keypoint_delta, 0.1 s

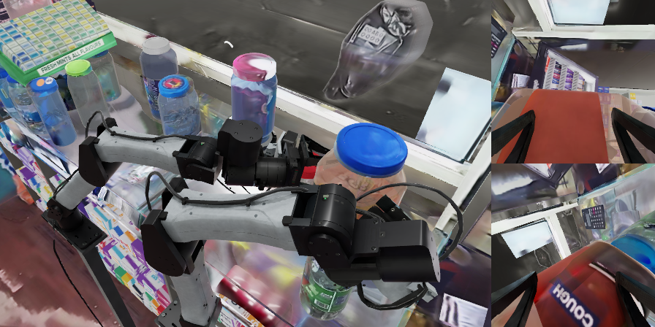R 224 498 352, 54 57 63, -56 79 -23, 90. L 159 491 481, 99 11 4, 11 -99 4, 90. Camera 852, 0 69 72, 100 0 0

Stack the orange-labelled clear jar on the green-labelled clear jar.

R494504512477472524494474537 L498512466499506479498496481
